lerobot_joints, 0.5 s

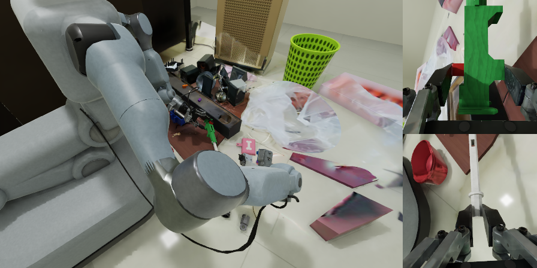R joints -74 16 8 77 39 -13 -71, 245 -388 182, -5 68 -73, 70 -50 -51, 14. L joints -1 -70 113 -74 -7 -8 -41, 419 -97 134, 36 -86 -37, -49 16 -86, 57. Camera -97 -660 893, 43 53 -74, 77 -63 0
{"right_j1.pos": -74.1, "right_j2.pos": 16.3, "right_j3.pos": 7.6, "right_j4.pos": 77.0, "right_j5.pos": 39.1, "right_j6.pos": -12.6, "right_j7.pos": -70.6, "right_grip.pos": 13, "left_j1.pos": -1.2, "left_j2.pos": -70.3, "left_j3.pos": 112.8, "left_j4.pos": -73.9, "left_j5.pos": -7.1, "left_j6.pos": -7.5, "left_j7.pos": -41.1, "left_grip.pos": 56}

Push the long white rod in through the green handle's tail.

{"right_j1.pos": -72.7, "right_j2.pos": 17.0, "right_j3.pos": 7.0, "right_j4.pos": 77.7, "right_j5.pos": 38.5, "right_j6.pos": -14.1, "right_j7.pos": -70.3, "right_grip.pos": 0, "left_j1.pos": -1.2, "left_j2.pos": -70.3, "left_j3.pos": 112.8, "left_j4.pos": -73.9, "left_j5.pos": -7.1, "left_j6.pos": -7.5, "left_j7.pos": -41.1, "left_grip.pos": 17}
